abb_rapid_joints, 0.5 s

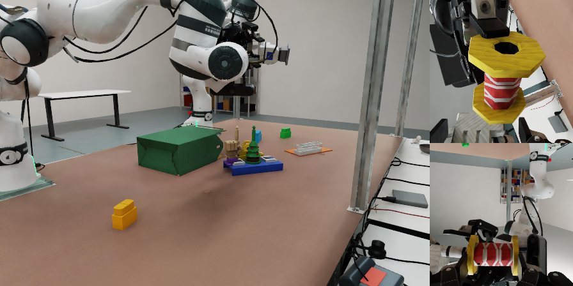R joints -5 53 37 -63 63 91 72, 600 -61 427, -46 89 5, -89 -46 1, 60. L joints -7 25 -38 -91 92 155 17, 656 -10 441, 84 -36 -41, -28 36 -89, 84. Camera 1120 -907 397, -57 79 -24, 81 58 0
T_ROB_R: MoveAbsJ [-5.4,52.8,37.4,-63.2,62.9,90.6,72.4], vmax, fine, tool0;
T_ROB_R: g_MoveTo 60.2;
T_ROB_L: MoveAbsJ [-7.2,24.8,-38.3,-91.0,91.5,155.2,17.1], vmax, fine, tool0;
T_ROB_L: g_MoveTo 83.9;

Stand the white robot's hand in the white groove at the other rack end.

T_ROB_R: g_MoveTo 20.8;
T_ROB_L: MoveAbsJ [-7.8,26.4,-38.1,-89.1,91.9,155.1,17.6], vmax, fine, tool0;
T_ROB_L: g_MoveTo 83.6;
